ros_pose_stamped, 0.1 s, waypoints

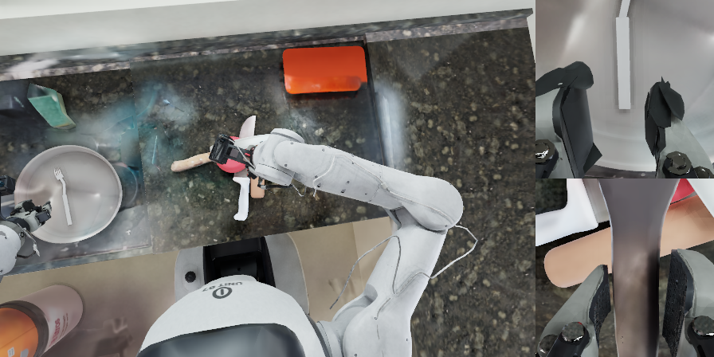R 387 -100 111, 11 20 -97, 88 -48 0, 29. L 340 468 92, 39 3 -92, 8 -100 0, 25. Camera 292 -49 972, 5 -10 -99, -14 -99 9
right_pose: {position: {x: 0.3867, y: -0.0999, z: 0.1110}, orientation: {x: -0.855, y: -0.506, z: -0.098, w: 0.056}}
right_gripper: {position: 0.0291}
left_pose: {position: {x: 0.3396, y: 0.4683, z: 0.0924}, orientation: {x: -0.979, y: -0.038, z: -0.201, w: 0.008}}
left_gripper: {position: 0.0254}

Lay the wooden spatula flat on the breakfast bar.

right_pose: {position: {x: 0.3796, y: -0.1217, z: 0.1120}, orientation: {x: -0.867, y: -0.485, z: -0.100, w: 0.054}}
right_gripper: {position: 0.0000}
left_pose: {position: {x: 0.3397, y: 0.4683, z: 0.0926}, orientation: {x: -0.979, y: -0.036, z: -0.201, w: 0.007}}
left_gripper: {position: 0.0258}
